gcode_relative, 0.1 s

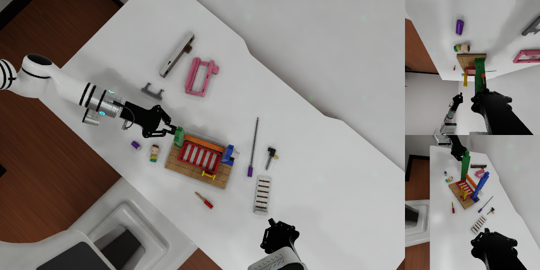R 342 -229 165, 33 37 -87, 94 -21 27, 0. L 339 115 147, 35 -85 -39, 92 39 -1, 11. Camera 319 -14 843, 9 9 -99, 68 -73 0

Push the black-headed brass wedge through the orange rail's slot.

T2 G91 G1 X0.0 Y0.0 Z0.0 A0.0 B0.0 C0.0 S0.0
